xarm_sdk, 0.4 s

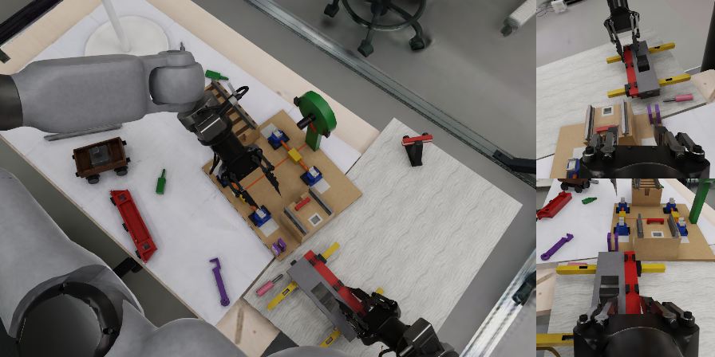R 294 13 53, 11 76 -64, 99 -15 0, 30. L 333 234 124, -3 -70 -71, -95 24 -20, 45. Camera 91 35 1016, 29 24 -93, 64 -77 0
right.set_servo_cartesian([294.3, 13.0, 53.2, 179.8, -50.2, 81.7])
right.set_gripper_position(286)
left.set_servo_cartesian([332.6, 234.2, 123.5, -164.4, -42.2, -114.7])
left.set_gripper_position(436)

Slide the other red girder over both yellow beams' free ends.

right.set_servo_cartesian([294.1, 13.1, 53.2, 179.8, -50.2, 81.7])
right.set_gripper_position(185)
left.set_servo_cartesian([269.7, 304.5, 89.5, -169.7, -47.3, -83.7])
left.set_gripper_position(439)
